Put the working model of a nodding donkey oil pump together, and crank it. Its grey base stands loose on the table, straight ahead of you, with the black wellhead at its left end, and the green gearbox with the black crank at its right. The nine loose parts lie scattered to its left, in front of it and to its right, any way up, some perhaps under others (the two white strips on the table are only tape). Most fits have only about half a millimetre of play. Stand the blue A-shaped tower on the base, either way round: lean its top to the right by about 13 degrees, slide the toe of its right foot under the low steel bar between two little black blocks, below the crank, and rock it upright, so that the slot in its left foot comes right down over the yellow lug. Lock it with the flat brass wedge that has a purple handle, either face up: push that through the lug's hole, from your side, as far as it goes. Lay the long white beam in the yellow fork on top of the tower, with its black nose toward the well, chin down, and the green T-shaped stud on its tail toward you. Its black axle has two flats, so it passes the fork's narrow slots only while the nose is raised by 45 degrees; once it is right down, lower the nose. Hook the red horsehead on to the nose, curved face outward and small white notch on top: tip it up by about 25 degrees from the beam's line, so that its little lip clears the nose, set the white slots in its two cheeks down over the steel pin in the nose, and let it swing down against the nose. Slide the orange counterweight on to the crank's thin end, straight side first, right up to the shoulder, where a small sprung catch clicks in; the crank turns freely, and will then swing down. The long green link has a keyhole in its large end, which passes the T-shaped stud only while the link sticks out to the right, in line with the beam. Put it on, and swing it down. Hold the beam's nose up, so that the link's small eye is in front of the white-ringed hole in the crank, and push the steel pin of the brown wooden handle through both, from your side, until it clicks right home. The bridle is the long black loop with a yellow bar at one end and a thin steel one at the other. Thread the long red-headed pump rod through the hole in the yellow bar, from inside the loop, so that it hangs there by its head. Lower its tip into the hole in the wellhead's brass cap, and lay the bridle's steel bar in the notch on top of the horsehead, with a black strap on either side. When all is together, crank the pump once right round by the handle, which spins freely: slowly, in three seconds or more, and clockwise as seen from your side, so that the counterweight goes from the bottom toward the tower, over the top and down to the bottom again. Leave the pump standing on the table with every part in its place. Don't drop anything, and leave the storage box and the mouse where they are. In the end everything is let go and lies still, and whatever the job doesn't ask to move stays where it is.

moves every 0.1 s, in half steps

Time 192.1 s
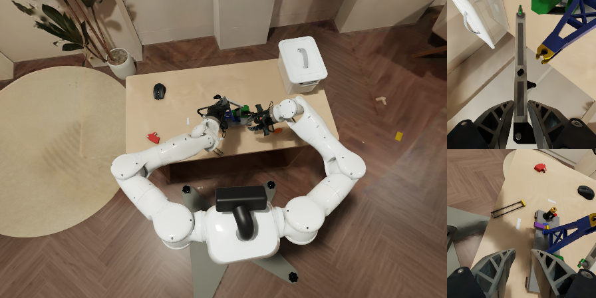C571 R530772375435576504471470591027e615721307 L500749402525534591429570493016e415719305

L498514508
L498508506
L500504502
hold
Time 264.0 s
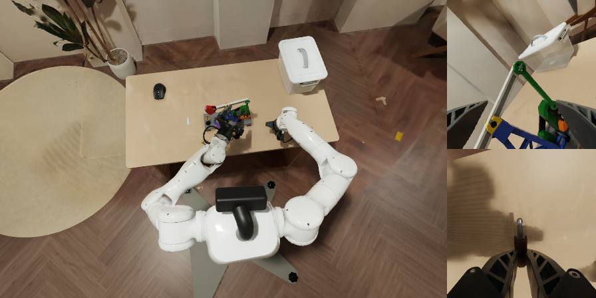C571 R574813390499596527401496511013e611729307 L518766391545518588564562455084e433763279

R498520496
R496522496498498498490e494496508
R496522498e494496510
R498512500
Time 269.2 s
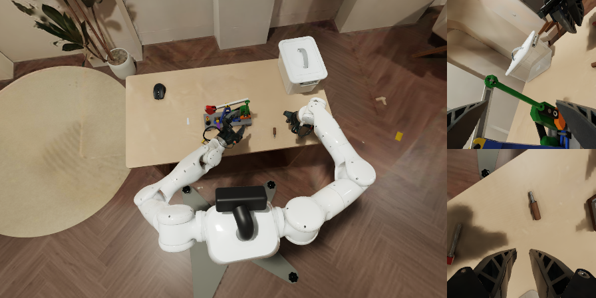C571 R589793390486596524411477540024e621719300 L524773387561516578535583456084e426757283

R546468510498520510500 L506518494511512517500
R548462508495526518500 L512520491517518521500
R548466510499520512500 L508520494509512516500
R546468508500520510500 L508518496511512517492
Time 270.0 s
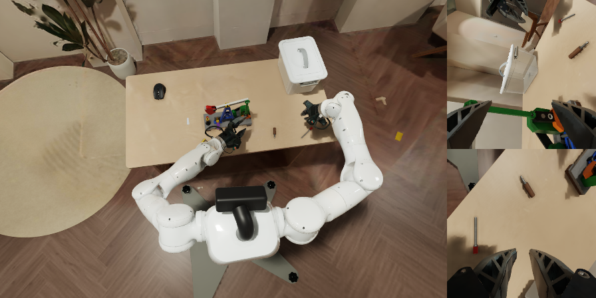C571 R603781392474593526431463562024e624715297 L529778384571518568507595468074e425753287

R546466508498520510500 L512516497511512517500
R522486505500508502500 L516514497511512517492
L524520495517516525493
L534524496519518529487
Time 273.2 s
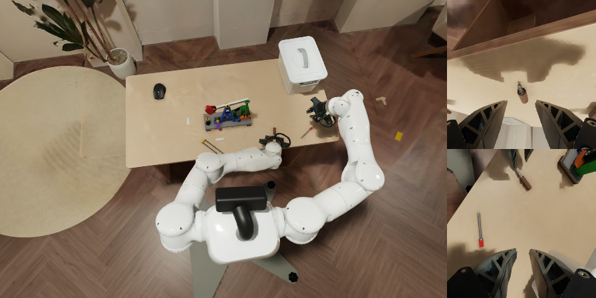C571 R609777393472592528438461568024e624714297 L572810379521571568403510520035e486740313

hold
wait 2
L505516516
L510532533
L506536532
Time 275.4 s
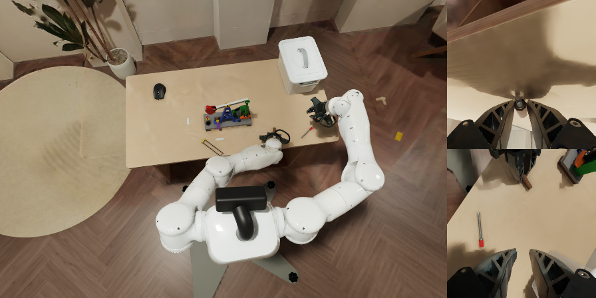C571 R609777393472592528438461568024e624714297 L573817387520571568402509520014e495740309

L508460500
L506474502
L506486502
L504494500
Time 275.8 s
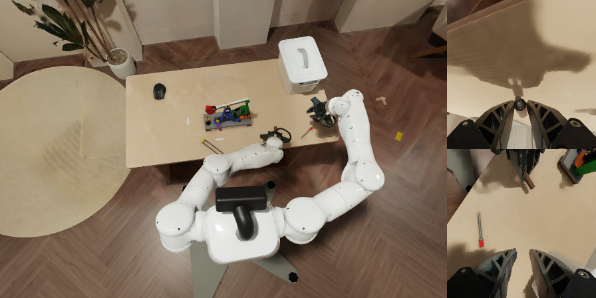C571 R609777393472592528438461568024e624714297 L573813387521571568402509520014e493739311

L504494500
L504494502
L504494502
L504494500
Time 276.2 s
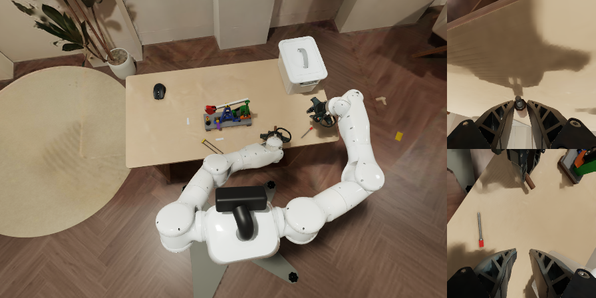C571 R609777393472592528438461568024e624714297 L574812387521570568402509520014e493739311

L504496498
L504498498
hold
hold
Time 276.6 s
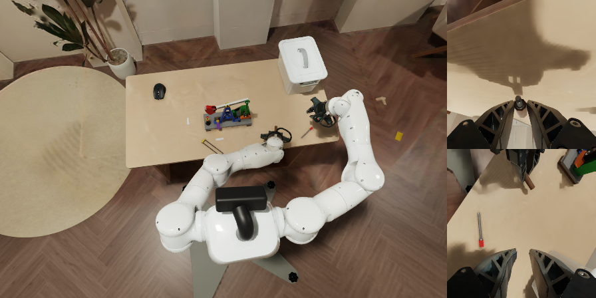C571 R609777393472592528438461568024e624714297 L574812387521570568403509520014e493739311

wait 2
L476484495506514506490
L454468490513526513490
L440462491519532517490
L451460482517534515490
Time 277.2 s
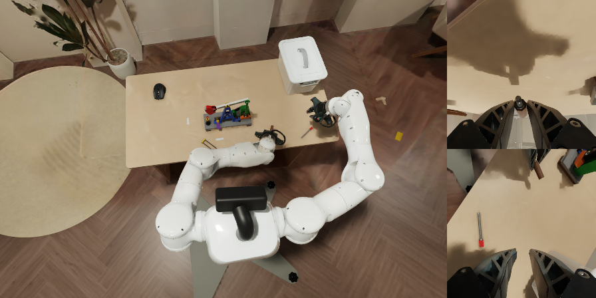C571 R609777393472592528438461568024e624714297 L566806385527566570407499537014e477736318

L447460483517534517490
L445460485519534517490
L445462483519532515490
L445462483517532517490
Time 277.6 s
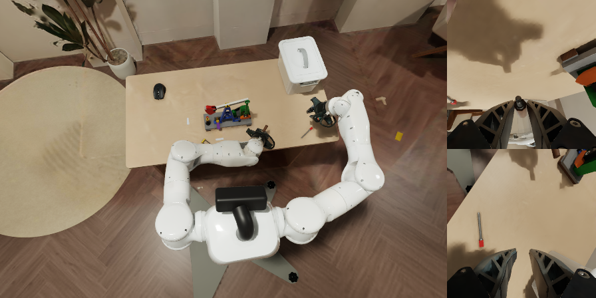C571 R609777393472592528438461568024e624714297 L556799383535561571417485554014e461729322

R470498491499498512500 L451466486515528515490
R441494483497498524500 L457468488513524513490
R437494481497496524500 L463478486511522513490
R435494481497496524500 L462476490512522511490
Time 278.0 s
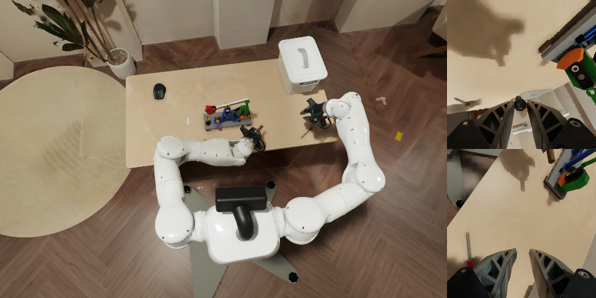C571 R598775390459587526444453568024e625714295 L547792380544557569432470567014e448719323

R431492479497496526500 L458476490512522511490
R435494481499496524500 L458476492511520513490
R435494481499496524500 L460476490511520513490
R431494479497496524500 L459474488514522511490e451466486
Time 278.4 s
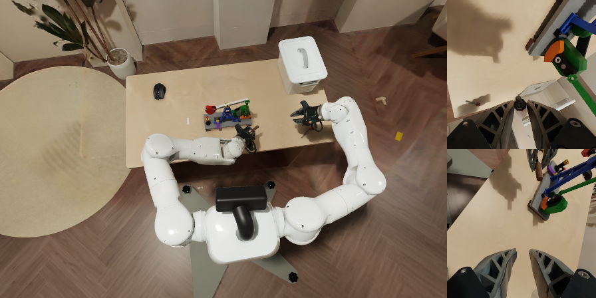C571 R586774387445580524451445568024e626715294 L541787378549555567444461573014e441712322

R435494481497496522500 L458476490512520511490e453470484
R435492481497496524500 L460478490510518510490
R431492479497496526500 L460472490511522513490
R435494479497496524500 L460476490512520511490
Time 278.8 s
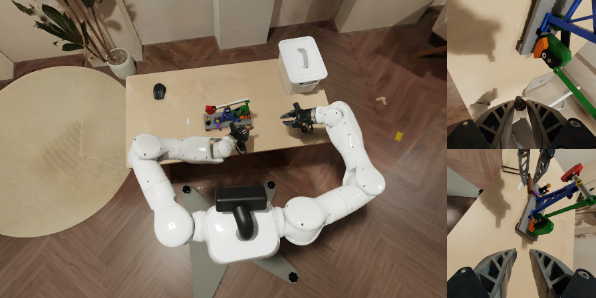C571 R571772383429568521461438568024e626717292 L532782376556554563461450577014e431704319

R433494477497496524500 L458474492514520511490
R429492477499496526500 L459476488511522513490
R433494479499496524500e496526496 L460476492512518511490
R433494479497494524500e492530498 L460474492512518511490
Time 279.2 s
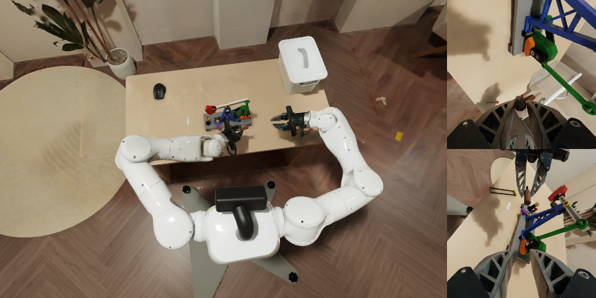C571 R558771379418555518471433568024e626720291 L525777374561553559477441577014e424696314

R425490478497494528500 L459476488512522511490
R431492479497496526500 L460474492512520511490
R431494477497496526505 L458476492512518511490
R429492477497496526505 L460474490512520511490
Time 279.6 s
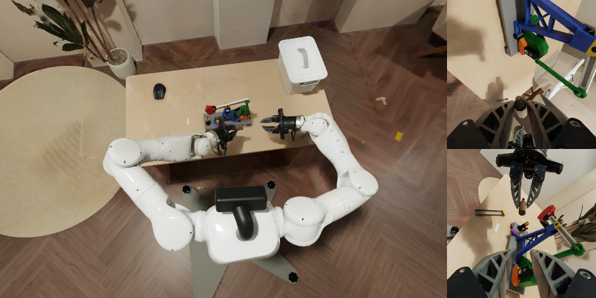C571 R545769375409539516482430569027e624725292 L517771372566553553494433574014e419690309

R433494477497496524500 L462478492512518511490
R459496484499496514500 L476486497508510506490
R467496486499496512500 L488494497
R464494490499496512500 L496500496
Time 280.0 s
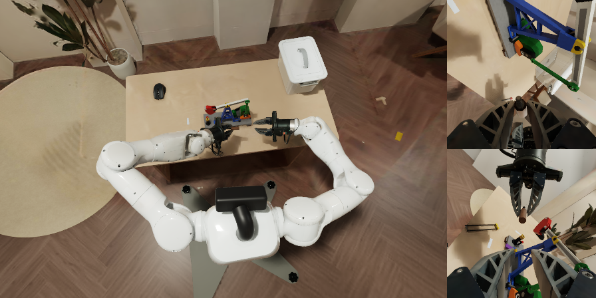C571 R537768373405529514489429570028e623728292 L514769371567553551501430571014e416687305

R463496488497496512500
R470496491500498510500
R476498489500498508500e492522496
R478498489500498508500e492522496
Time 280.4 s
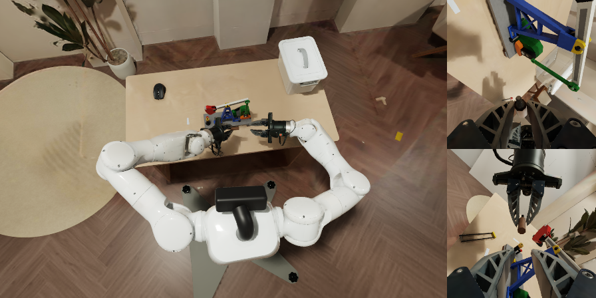C571 R532768371404523513492429570028e621731292 L513769371567553551501430572014e416687305

R480494493500498508500
R482494493500498506500
R482494495500498506500
R484496495500498506500
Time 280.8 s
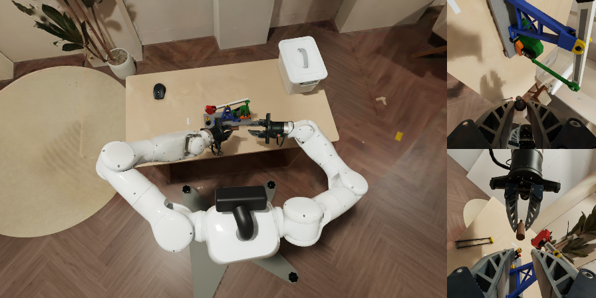C571 R529767370403520512495429570028e620733292 L513769371567553551501430572014e416687305

R488498497
R496500498
hold
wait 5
R480502501
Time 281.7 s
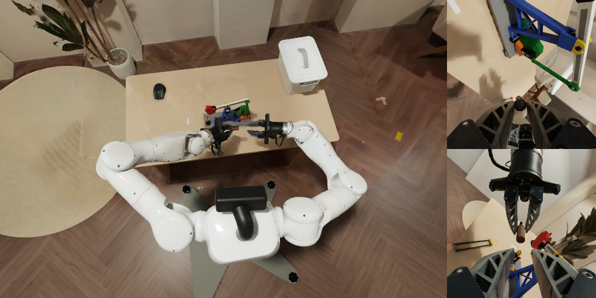C571 R528767370402518512495429570028e620734293 L513769371567553551501430572014e416687305

R466504502500502500500
R462506500
R478504499
R482504499
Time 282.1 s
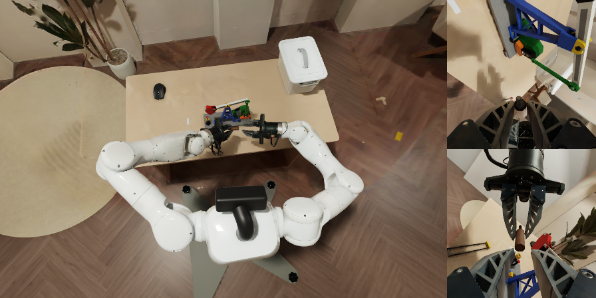C571 R522768371403518513496429570028e618736294 L513769371567553551501430572014e416687305

R482506501
R480504501
R484504501
R488504501
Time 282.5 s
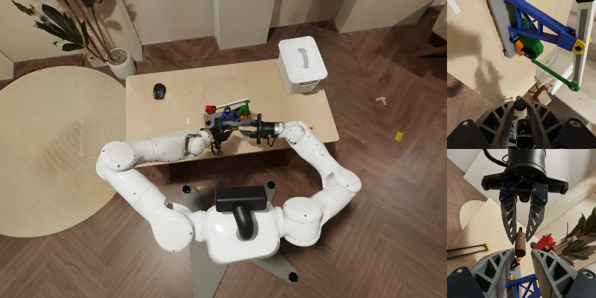C571 R519769371402518513496429570028e617737295 L513769371567553551501430572014e416687305

R488504501
R486504501
R488504501
R492502502
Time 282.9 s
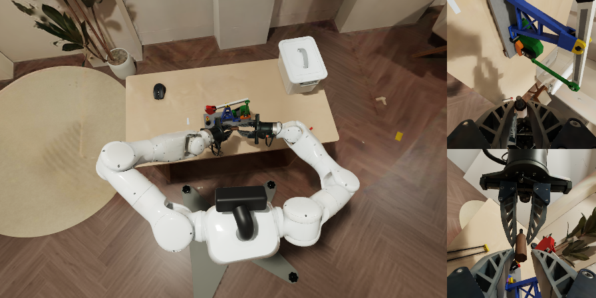C571 R517769371402518513496429570028e616738295 L513769371567553551501430572014e416687305

hold
R500502502500502498472
R500502502498502498472
R500502500498500500486
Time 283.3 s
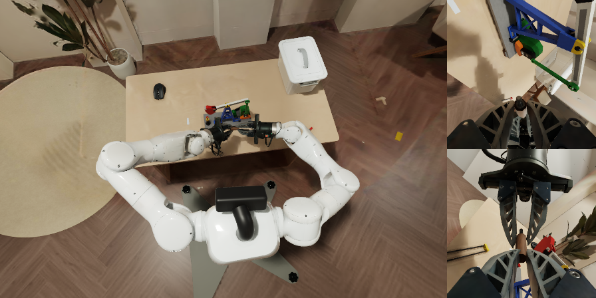C571 R516769371403519513496429571014e616738296 L513769371567553552501430571014e416687305

R500502500500500500488e498508496
R500502500500500500488
R500500500500500500488
hold
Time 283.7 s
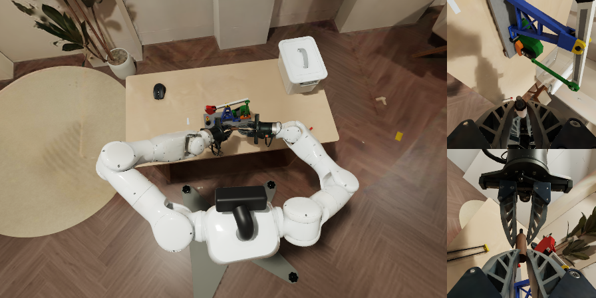C571 R516769371403518513496429571014e615738295 L513769371567553551501430571014e416687305

hold
hold
hold
hold
hold
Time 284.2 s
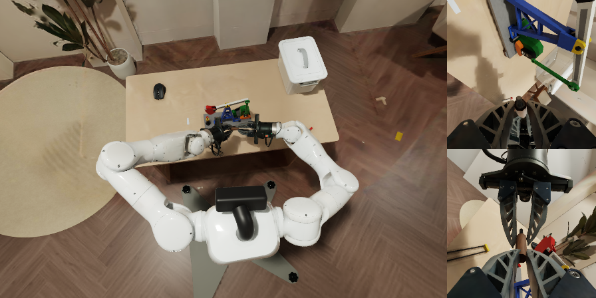C571 R516769371403518513496429571014e615738295 L513769371567553551501430571014e416687305

L502500500500500500514
L502500500500500500511
L500500500500500500509
hold
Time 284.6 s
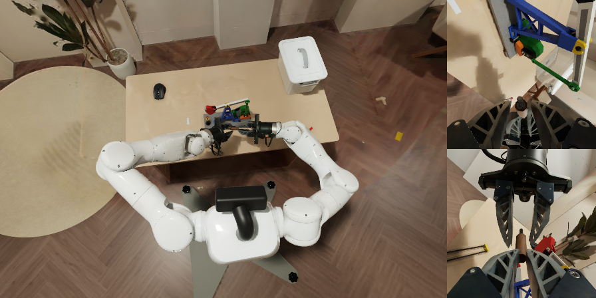C571 R516769371403518513496429570014e615738295 L513769371567553551501430572024e416687305

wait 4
L485486487
L467472474
L457466472
L457466470
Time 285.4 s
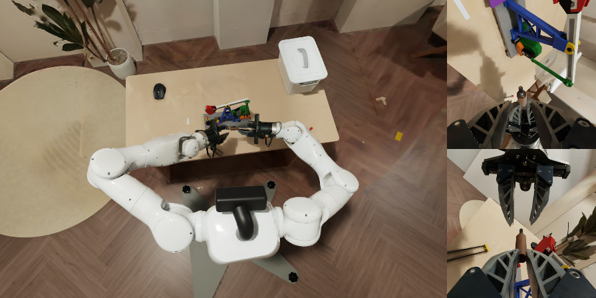C571 R516769371403518513496429571014e615738295 L507764366567554551501430572024e410685298

L475478483
L492490496
hold
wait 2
R506510504490512508490 L496502506489496487500
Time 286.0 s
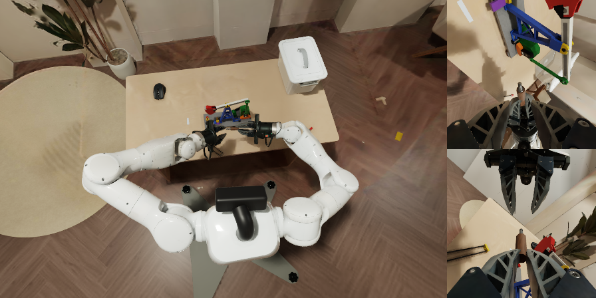C571 R516769371403518513496429571014e615738295 L505762365567553551501430571024e408684294

R510518506481522515490 L494504510477492477500
R514528503477524517490 L489506520475488475500
R512524505477524517490 L491506520475488475500
R514524505477524517490 L491506520475490475500
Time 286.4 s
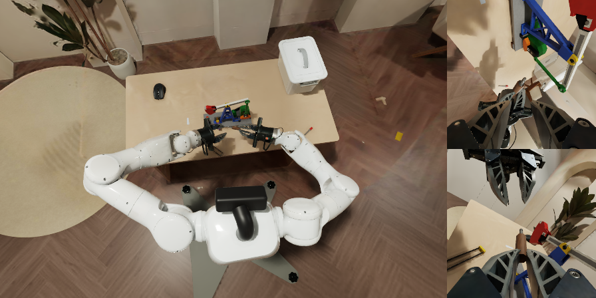C571 R519774373405509530520443580014e616742290 L504763367574549546483448583024e406688294

R514524505477524519490 L491506520475490475500
R514526505477526517490 L489506522475488475500
R512524505477526517490 L489508520475488475500
R512522505479524519490 L491508520475488475500
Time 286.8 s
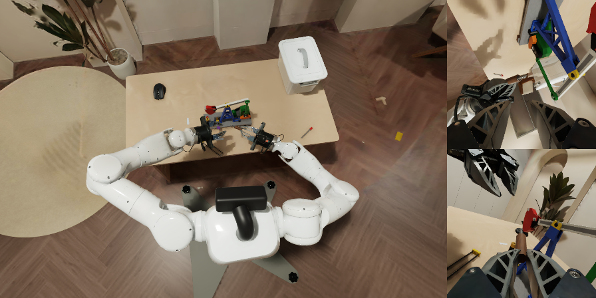C571 R522779375411502546542460582014e617744284 L503764370580542543468469589024e406692295

R512524505479524519490 L491508518475490473500
R510524504477524519490 L493506518477490473500
R508524504477524519490 L493510518475490475500
R510522504477524517490 L493508518475490475500
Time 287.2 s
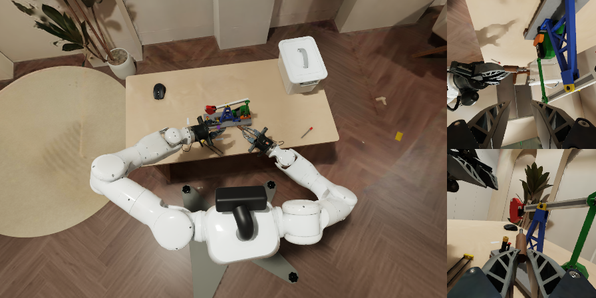C571 R524784377421500562560480577014e616748280 L502764373584533542458493590024e407697297

R510522502477524517490 L493508518475490475500
R510522504479524519490e489522473 L493508516475490475500
R508524504479524519490e485526475 L493508518475490475500
R510522506477526519490 L493508518475490475500
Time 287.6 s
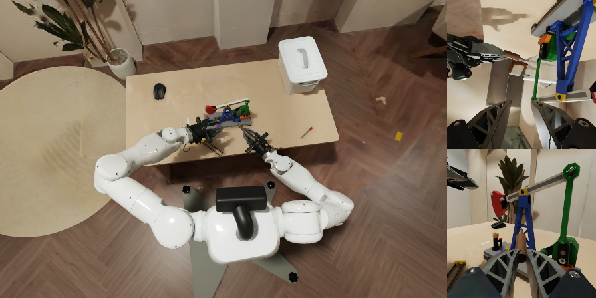C571 R527789379434501575575500566014e614752275 L500765376587525543452518586024e407702298

R510520506477524519490 L495508518475490475500e502534502
R508520504479524519490 L495508516475490475500e502536502
R510522504479524519490 L493508516475490475500
R508522504477524519490 L491510518475490475500
